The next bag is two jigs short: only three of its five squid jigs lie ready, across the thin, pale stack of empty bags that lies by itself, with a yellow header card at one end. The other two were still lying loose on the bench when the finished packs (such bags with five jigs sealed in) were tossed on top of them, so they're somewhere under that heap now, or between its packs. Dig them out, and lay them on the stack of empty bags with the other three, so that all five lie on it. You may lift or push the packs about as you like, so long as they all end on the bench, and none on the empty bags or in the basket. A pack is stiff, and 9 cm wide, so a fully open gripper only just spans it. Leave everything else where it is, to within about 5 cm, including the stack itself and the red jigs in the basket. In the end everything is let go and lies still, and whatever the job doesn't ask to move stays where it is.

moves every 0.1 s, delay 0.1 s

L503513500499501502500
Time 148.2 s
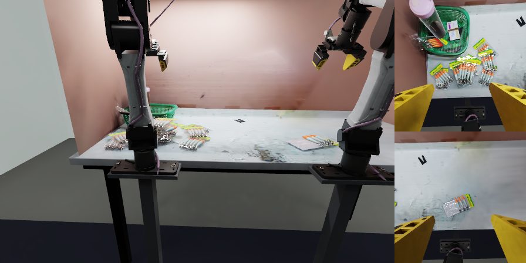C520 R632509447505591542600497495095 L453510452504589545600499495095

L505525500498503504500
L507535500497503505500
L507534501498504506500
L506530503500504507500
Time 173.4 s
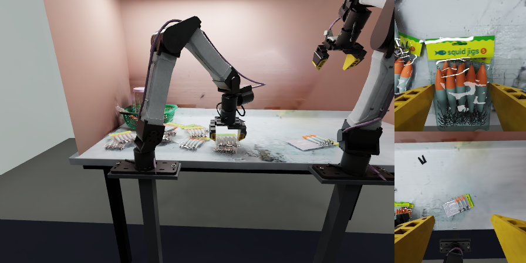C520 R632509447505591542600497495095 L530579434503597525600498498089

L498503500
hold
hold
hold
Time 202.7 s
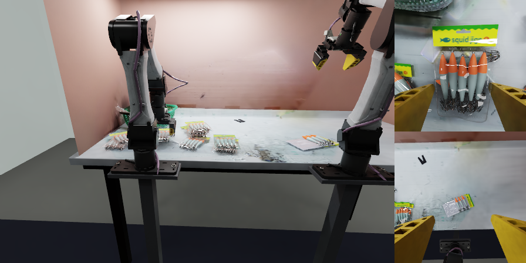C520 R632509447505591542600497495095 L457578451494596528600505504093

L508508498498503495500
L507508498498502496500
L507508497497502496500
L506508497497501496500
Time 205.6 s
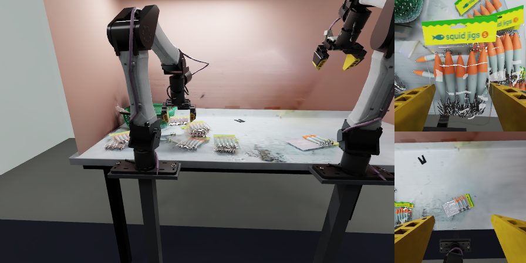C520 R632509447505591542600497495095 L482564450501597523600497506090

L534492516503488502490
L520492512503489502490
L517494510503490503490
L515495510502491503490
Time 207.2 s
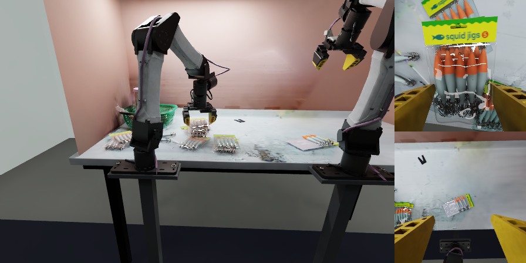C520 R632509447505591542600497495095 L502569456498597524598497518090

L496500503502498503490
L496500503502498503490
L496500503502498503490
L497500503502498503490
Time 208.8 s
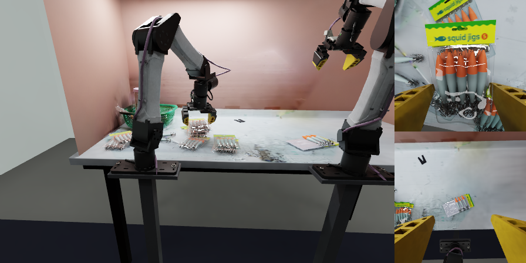C520 R632509447505591542600497495095 L501568457494596526598501520093

L492461497501492500500
L478469492501485501500
L467477488502479501500
L460485487503474502500
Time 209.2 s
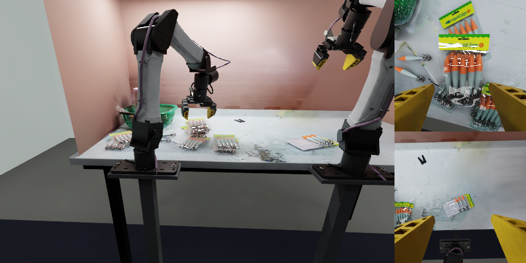C520 R632509447505591542600497495095 L499561457491596527596501527093

L455493487503472503500
L455497486503471503500
L456497486504471503500
L457496487505471503500
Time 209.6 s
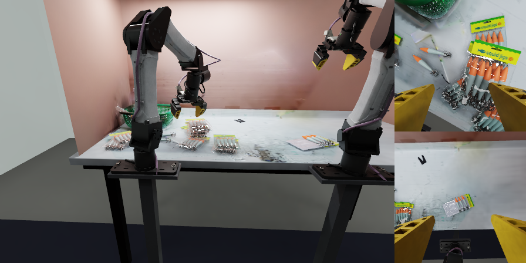C520 R632509447505591542600497495095 L487560454480594526586504552093

L458495488505471503500
L458496488505471503500
L458497487504471503500
L459502485504472503500
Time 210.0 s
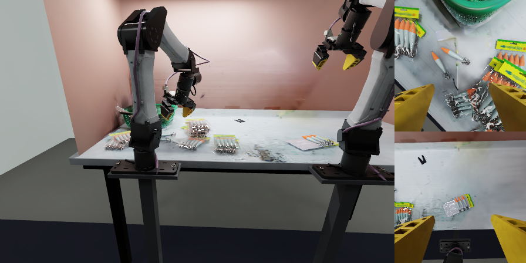C520 R632509447505591542600497495095 L476560451469592524567504574093

L460505485504472503500
L466511486504473503500
L473512491505476503500
L480512494506480502500
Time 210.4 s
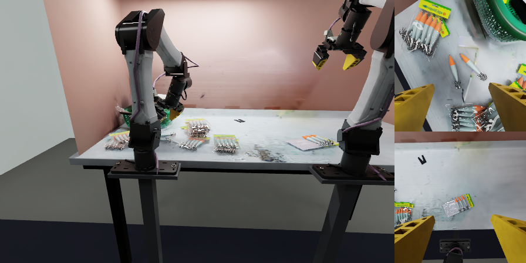C520 R632509447505591542600497495095 L465564447460590516545504589093

L487509496504486501500
L490510496502489501500
L491510496501491501500
L491511495500492501500
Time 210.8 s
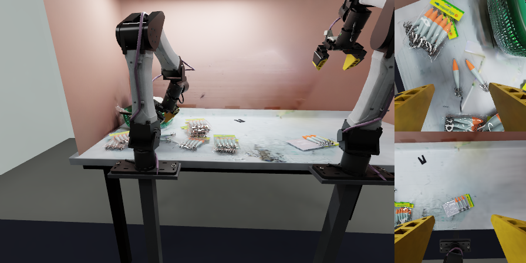C520 R632509447505591542600497495095 L462567447456589515532500595093

L491510494500492501500
L492508494500493500500
L492508494500493500500
L492509494500494501500
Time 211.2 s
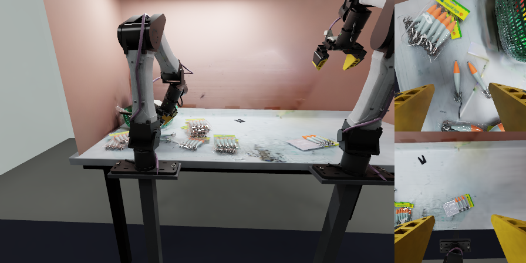C520 R632509447505591542600497495095 L460570446455588513526499597093

L493508494499495501500
L495505494499496500500
L496502495499497500500
L497501495
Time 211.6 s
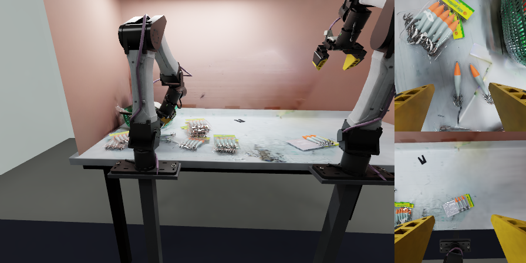C520 R632509447505591542600497495095 L459572446454588512522498598093

L497501494
L497501494
L497501494
L498501495
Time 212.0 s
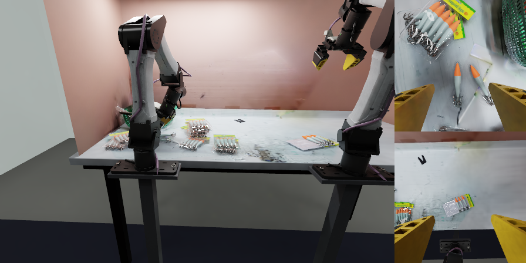C520 R632509447505591542600497495095 L459572446454588512521498598093

L499500496
L500500497
L500499497
hold
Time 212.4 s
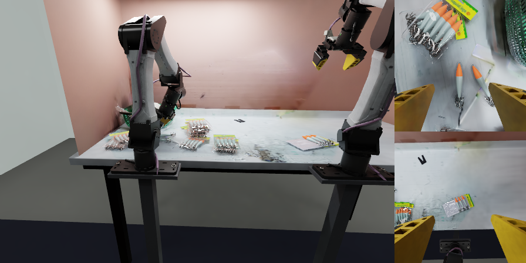C520 R632509447505591542600497495095 L458572445453588510520499598093

hold
hold
hold
hold
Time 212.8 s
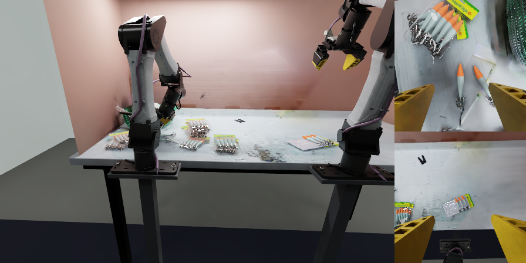C520 R632509447505591542600497495095 L458572445453588510520500598093

L501508500500501500460
L501516499500501499460
L501516500501502499460
L502517503502502499477
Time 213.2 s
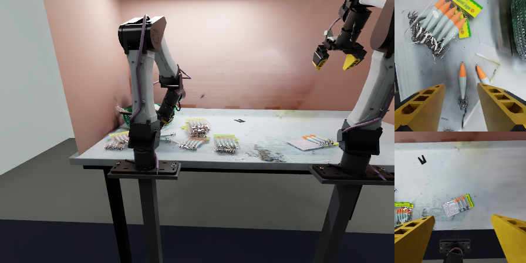C520 R632509447505591542600497495095 L458574443453588509520501598050

L503517506502502499486
L503518506502503499500
L503515506501503499500
L503513507501503499500
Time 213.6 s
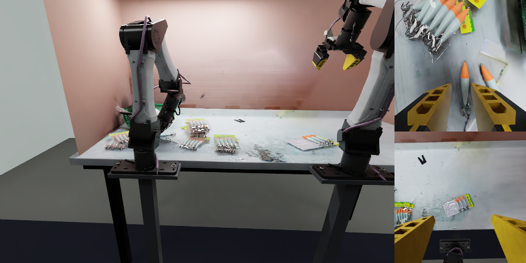C520 R632509447505591542600497495095 L458579442453588509521501598032

L503512508
L503513506
L502513505
L502512505
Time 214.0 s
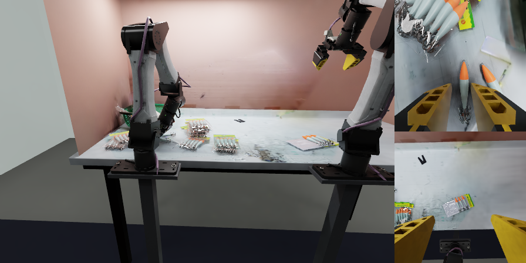C520 R632509447505591542600497495095 L458581443453588510521500598032

L503510505
L502507505
L502505504
L502504504
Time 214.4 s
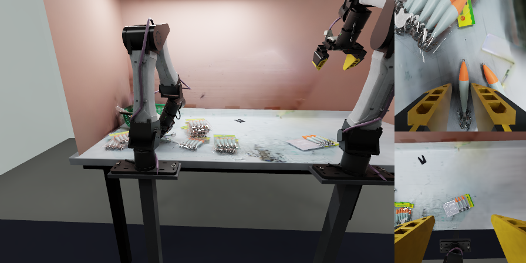C520 R632509447505591542600497495095 L458583443453588510521500598032

L502504503
L502505503
L502504503
L502503502
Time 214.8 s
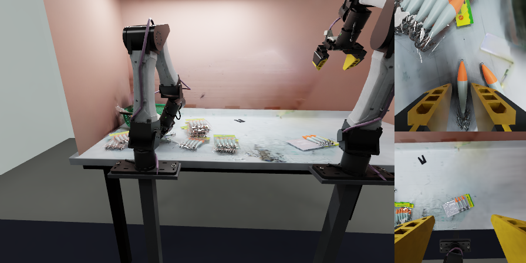C520 R632509447505591542600497495095 L458584444454588511522500598032

L502501501
hold
hold
hold
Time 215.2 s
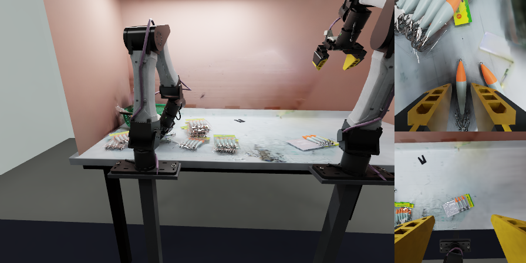C520 R632509447505591542600497495095 L458584444454588511523500597032

L501500500500500500468
L500500500500500500468
L500500500500500500485
L500500500500499500485
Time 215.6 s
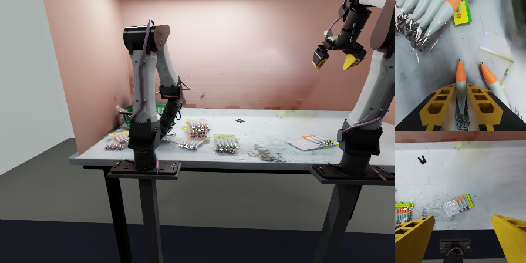C520 R632509447505591542600497495095 L458584444454588511523500597015

L500500500500500500485
L500485500
L500471500
L500457500
L500447502
L502446500502503499490
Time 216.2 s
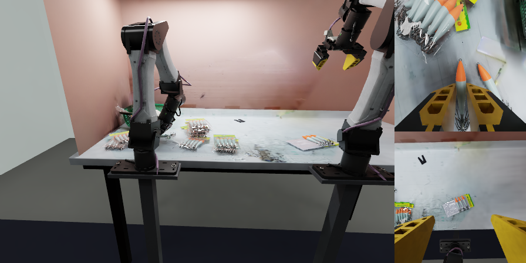C520 R632509447505591542600497495095 L458576445454588512523498597016

L504449495501507498490
L514457492500511497490
L525462493501513496490
L537474495501515496490
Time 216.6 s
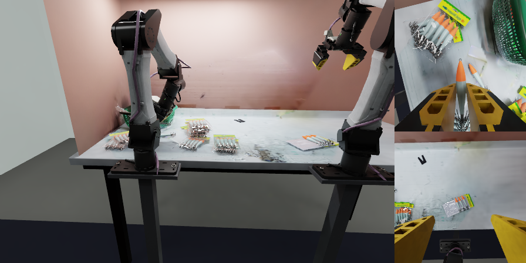C520 R632509447505591542600497495095 L460564445457589517528495596016

L542484496502514496490
L544490496503513495490
L544491498504511495490
L545490500505510494490
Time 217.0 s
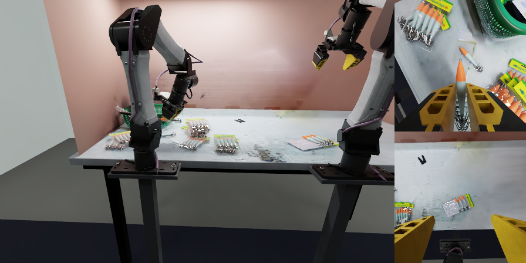C520 R632509447505591542600497495095 L475561443464590525547495588016

L546490501506509493490
L546492502506509493490
L546494502506509493490
L548494504506509493490
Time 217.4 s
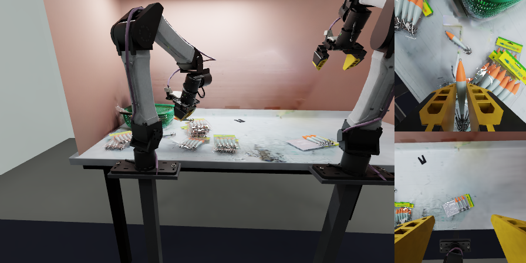C520 R632509447505591542600497495095 L487560442471591531557490582016

L549493505507509492490
L550493506507509492490
L550493505507510492490
L551493505506510492490
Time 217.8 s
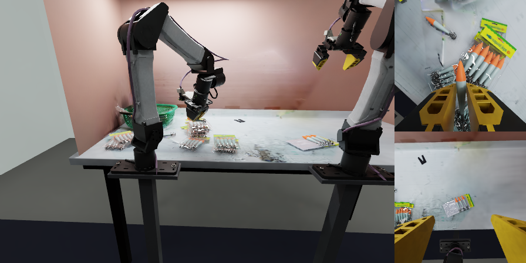C520 R632509447505591542600497495095 L502561442480591538568485572016

L552493505506510491490
L552492505506510491490
L552492504506511491490
L553492504506511491490
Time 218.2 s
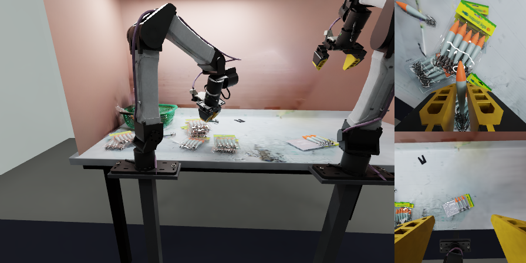C520 R632509447505591542600497495095 L514561442488590541575481564016

L554492504506512491490
L554492504506512492490
L554492504506513492490
L555491504506513491490
